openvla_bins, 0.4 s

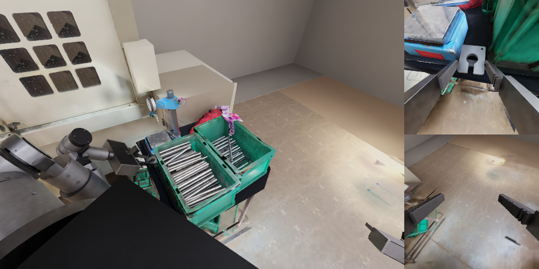R 643 349 614, 40 4 92, 84 39 -38, 92. L -235 115 769, 54 23 81, 63 53 -57, 46. Base. Head 33 42. Camera 644, 0 -74 -67

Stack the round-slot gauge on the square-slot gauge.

128 128 128 128 128 128 255 128 131 132 127 124 125 95 128 128 128 128 128
